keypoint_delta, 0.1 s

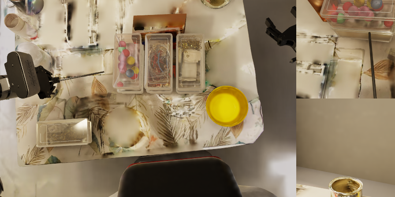R 274 654 302, -37 29 88, 92 -1 39, 64. L -338 728 176, 28 91 30, 21 24 -95, 4. Camera 866, -9 98 16, 100 9 0

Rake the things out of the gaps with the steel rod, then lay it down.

L529452513483501514494499505
